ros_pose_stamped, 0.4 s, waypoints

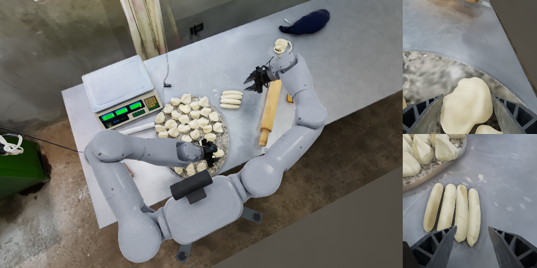R 432 -454 98, 29 57 -77, 89 -45 0, 35. L 179 -168 33, -11 -66 -74, -99 16 0, 53. Camera 42 -20 1044, 25 -11 -96, -42 -91 -1
right_pose: {position: {x: 0.4324, y: -0.4539, z: 0.0980}, orientation: {x: -0.800, y: -0.493, z: -0.292, w: 0.177}}
right_gripper: {position: 0.0352}
left_pose: {position: {x: 0.1787, y: -0.1679, z: 0.0332}, orientation: {x: 0.604, y: -0.713, z: 0.231, w: 0.272}}
left_gripper: {position: 0.0528}

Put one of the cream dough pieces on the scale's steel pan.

right_pose: {position: {x: 0.4325, y: -0.4539, z: 0.0982}, orientation: {x: -0.800, y: -0.493, z: -0.293, w: 0.177}}
right_gripper: {position: 0.0355}
left_pose: {position: {x: 0.1980, y: -0.1573, z: 0.0936}, orientation: {x: 0.624, y: -0.695, z: 0.237, w: 0.265}}
left_gripper: {position: 0.0372}
